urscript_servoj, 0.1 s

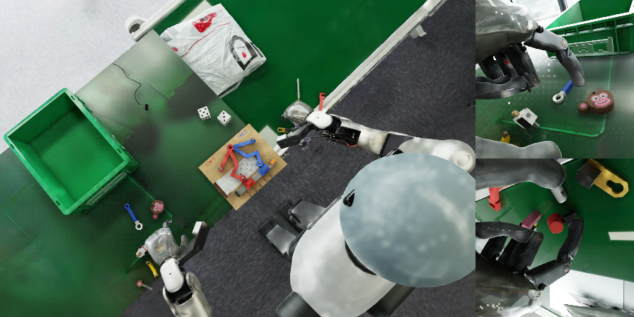R joints -13 -17 28 -78 63 18 16, 378 -229 -12, 3 5 -100, 100 3 3, 32, tips 93 98 104, 39 145 135, 15 103 70, -4 109 76, -20 105 68. L joints 3 36 -1 -110 -44 -29 6, 355 357 148, 17 -17 -97, -98 1 -18, 55, tips 98 -97 96, 41 -161 135, 15 -102 70, -3 -112 70, -17 -107 70. Camera 246 168 1236, 14 -12 -98, -68 -73 -1
servoj([-0.2311, -0.2920, 0.4897, -1.3576, 1.0939, 0.3166, 0.2876]) # right
rq_move(164) # right
set_thumb([0.093, 0.098, 0.104]) # right
set_index([0.039, 0.145, 0.135]) # right
set_middle([0.015, 0.103, 0.070]) # right
set_ring([-0.004, 0.109, 0.076]) # right
set_little([-0.020, 0.105, 0.068]) # right
servoj([0.0493, 0.6324, -0.0230, -1.9150, -0.7672, -0.5068, 0.0981]) # left
rq_move(95) # left
set_thumb([0.098, -0.097, 0.096]) # left
set_index([0.041, -0.161, 0.135]) # left
set_middle([0.015, -0.102, 0.070]) # left
set_ring([-0.003, -0.112, 0.070]) # left
set_little([-0.017, -0.107, 0.070]) # left

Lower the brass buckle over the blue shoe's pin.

servoj([-0.1789, -0.2220, 0.4308, -1.3622, 1.0824, 0.2638, 0.4101]) # right
rq_move(136) # right
set_thumb([0.093, 0.097, 0.104]) # right
set_index([0.039, 0.147, 0.135]) # right
rq_move(81) # left
set_thumb([0.098, -0.098, 0.096]) # left
set_index([0.041, -0.160, 0.135]) # left
set_middle([0.015, -0.101, 0.070]) # left
